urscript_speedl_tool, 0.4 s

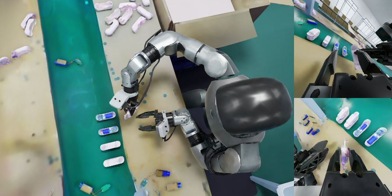R -71 761 111, -8 72 -69, -81 35 46, 17. L -28 757 68, -99 10 -13, -16 -57 80, 49. Camera 864, 0 98 22, 100 0 0

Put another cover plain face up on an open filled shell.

speedl(in_tool([0.031, -0.020, 0.012, 0.12, 0.11, 0.27]), a=5) # right
rq_move(255) # right
speedl(in_tool([-0.004, 0.027, -0.056, -0.08, 0.01, -0.29]), a=5) # left
rq_move(100) # left
